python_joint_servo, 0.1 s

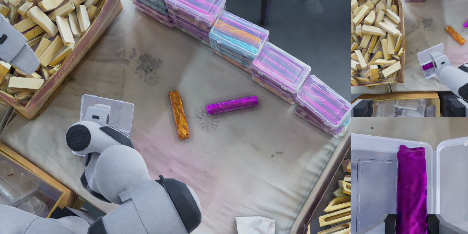R joints 60 64 1 -92 -37 164 30, 306 360 39, 23 9 -97, 90 36 25, 30. L joints 13 -25 30 -141 13 119 80, 299 529 481, 1 0 -100, -2 -100 0, 78. Camera 168 -11 1355, 23 15 -96, 54 -84 0
right.servo_j([1.054, 1.109, 0.013, -1.611, -0.654, 2.865, 0.517])
right.gripper.move(0.030)
left.servo_j([0.235, -0.441, 0.516, -2.467, 0.234, 2.074, 1.403])
left.gripper.move(0.078)

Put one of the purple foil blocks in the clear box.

right.servo_j([1.054, 1.099, 0.009, -1.623, -0.656, 2.868, 0.521])
right.gripper.move(0.026)
